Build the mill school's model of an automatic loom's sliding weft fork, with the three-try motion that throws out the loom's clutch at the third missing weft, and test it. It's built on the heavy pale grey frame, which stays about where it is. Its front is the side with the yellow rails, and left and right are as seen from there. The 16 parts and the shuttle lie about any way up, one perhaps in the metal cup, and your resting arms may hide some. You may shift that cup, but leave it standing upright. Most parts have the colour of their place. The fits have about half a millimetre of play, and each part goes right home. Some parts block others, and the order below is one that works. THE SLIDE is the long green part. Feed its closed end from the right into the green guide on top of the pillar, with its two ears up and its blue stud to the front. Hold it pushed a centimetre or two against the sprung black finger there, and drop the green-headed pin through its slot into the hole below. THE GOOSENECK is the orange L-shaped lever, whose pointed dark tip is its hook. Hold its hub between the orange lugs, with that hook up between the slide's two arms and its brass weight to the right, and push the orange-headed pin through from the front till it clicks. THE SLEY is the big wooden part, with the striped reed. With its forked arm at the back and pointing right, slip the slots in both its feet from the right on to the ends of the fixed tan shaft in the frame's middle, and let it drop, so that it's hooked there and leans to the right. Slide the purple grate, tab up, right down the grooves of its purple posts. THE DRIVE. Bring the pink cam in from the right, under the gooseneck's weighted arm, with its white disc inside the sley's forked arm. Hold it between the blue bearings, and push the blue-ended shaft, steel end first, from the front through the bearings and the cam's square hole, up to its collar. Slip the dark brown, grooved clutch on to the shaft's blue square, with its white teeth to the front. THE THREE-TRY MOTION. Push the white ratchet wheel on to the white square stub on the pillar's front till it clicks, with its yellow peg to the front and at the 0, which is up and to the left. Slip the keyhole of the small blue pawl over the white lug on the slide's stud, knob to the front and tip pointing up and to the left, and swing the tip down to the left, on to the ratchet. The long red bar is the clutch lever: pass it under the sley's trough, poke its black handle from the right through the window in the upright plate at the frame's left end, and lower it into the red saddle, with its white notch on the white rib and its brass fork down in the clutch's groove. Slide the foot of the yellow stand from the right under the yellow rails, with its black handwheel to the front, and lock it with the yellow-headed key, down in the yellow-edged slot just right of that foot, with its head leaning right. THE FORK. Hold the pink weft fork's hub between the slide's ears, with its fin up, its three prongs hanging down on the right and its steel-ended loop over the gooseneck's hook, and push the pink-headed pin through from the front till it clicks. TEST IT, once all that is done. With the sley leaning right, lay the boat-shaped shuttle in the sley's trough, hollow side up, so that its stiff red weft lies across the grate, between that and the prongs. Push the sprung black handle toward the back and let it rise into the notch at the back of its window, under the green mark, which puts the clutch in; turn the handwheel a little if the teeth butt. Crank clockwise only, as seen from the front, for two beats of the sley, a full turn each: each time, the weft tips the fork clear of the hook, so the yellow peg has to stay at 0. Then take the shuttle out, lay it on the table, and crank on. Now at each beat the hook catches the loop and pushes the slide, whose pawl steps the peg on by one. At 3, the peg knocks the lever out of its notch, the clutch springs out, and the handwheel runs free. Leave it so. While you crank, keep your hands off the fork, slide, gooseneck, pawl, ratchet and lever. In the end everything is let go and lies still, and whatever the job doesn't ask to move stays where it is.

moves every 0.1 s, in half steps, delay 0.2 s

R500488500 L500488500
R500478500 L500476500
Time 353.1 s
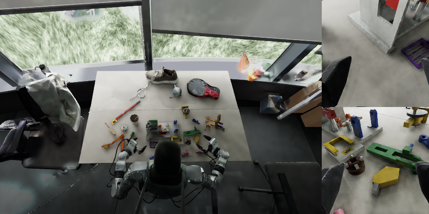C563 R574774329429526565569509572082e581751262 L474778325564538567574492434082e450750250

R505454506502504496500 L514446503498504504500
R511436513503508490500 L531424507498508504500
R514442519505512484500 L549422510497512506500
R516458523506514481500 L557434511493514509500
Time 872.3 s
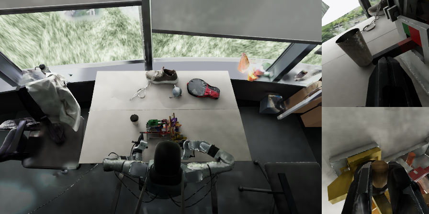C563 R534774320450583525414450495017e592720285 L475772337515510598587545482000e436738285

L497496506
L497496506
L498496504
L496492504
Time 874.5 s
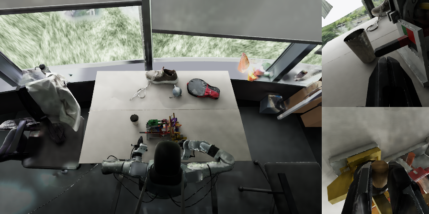C563 R534774320450583525414449495017e592720285 L474769331512508599588545485000e435737280

L503502490e499502488
L503504492
L503500494
L506498497
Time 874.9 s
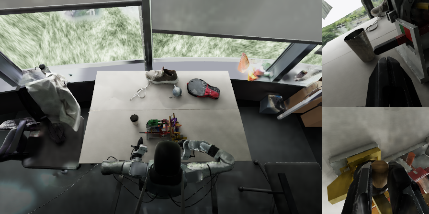C563 R534774320450583525414449495017e592720285 L474769330513509599588546485000e435737279

L504500496
L502502496
hold
hold
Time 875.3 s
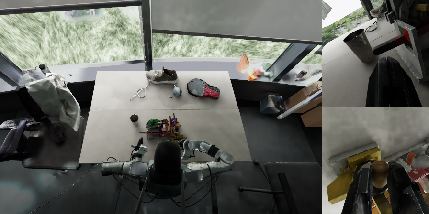C563 R534774320450583525414449495017e592720285 L475769330514508599587546484000e435737279

hold
hold
hold
hold
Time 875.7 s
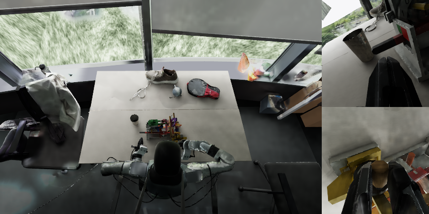C563 R534774320450583525414449495017e592720284 L475769329514509599587546484000e434736279

R512504501 L493486495
R526506504502498502490 L487474489
R530512503 L475450494
R528516503 L468434503
R524514504 L470442507
R520522504 L484472503499496492500
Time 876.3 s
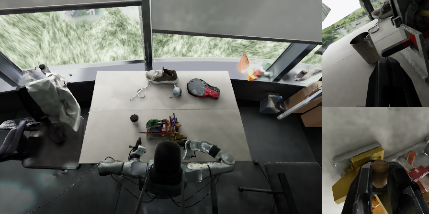C563 R536775320447581525416446494017e592719283 L471762328516508598586549482000e433730279

R518528502 L494492503499496494500
R516536501497502494490 L496500500
R506536497 L496502500
R500534498 L496502500
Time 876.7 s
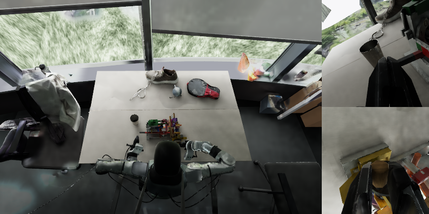C563 R538778320448581525415447493017e592720283 L469758329515508599587546483000e432723279

R494532497 L494502501
R486528495 L496502500e499502488
R480524496 Le499504488
R475518494 L500498504
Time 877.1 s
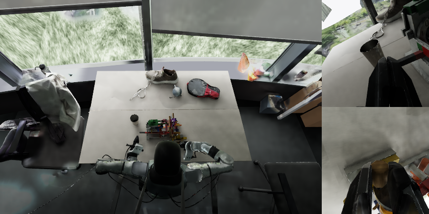C563 R537783320448582525415448494017e592724284 L469758328514509599587546484000e432723279

R471512495 L503496506
R471504495
R469498495 L500504498
R473492494
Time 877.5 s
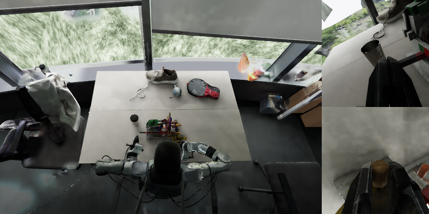C563 R532785319448582525415448494017e590728286 L469758329514507599587546484000e432724278

R474490496
R476484498
R476478498
R478474498
